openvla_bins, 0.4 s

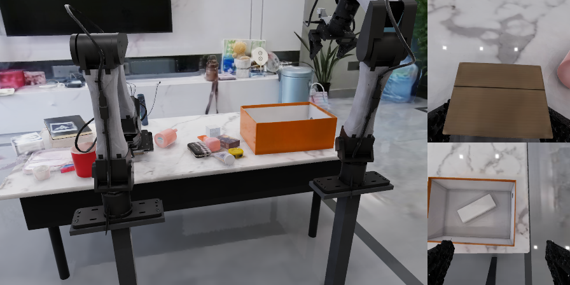R 358 -280 1051, -11 61 78, 98 -8 20, 94. L -267 22 1108, -14 30 94, 98 -11 18, 79. Camera 456, -1 -93 -38

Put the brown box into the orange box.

128 128 128 128 128 128 255 128 128 128 127 128 128 214
